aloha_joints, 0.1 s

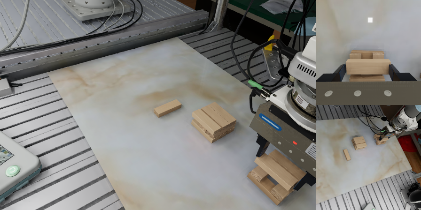R joints 13 -81 101 -110 -90 12, 490 228 71, 0 0 -100, 1 -100 0, 74. Camera 836 300 443, -46 -59 -67, -82 57 6
[0.226, -1.405, 1.757, -1.915, -1.565, 0.217, 0.67]

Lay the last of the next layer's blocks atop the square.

[0.229, -1.403, 1.760, -1.921, -1.565, 0.234, 0.62]
